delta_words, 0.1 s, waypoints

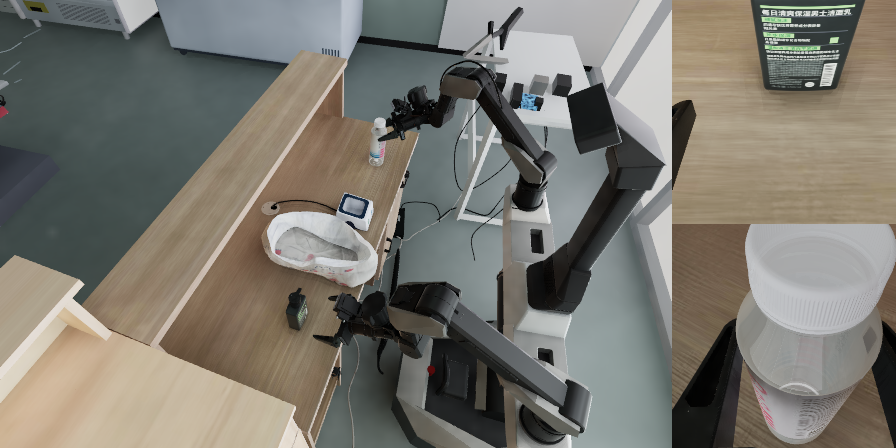R 146 847 1078, -93 33 -17, -18 0 98, 54. L -33 897 410, -88 37 31, 34 0 94, 103. Camera 982, -1 78 62, 100 1 0

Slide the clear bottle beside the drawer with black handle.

R right 0 open 36 L left 7 down 4 away 3 tipaway 0 open 1
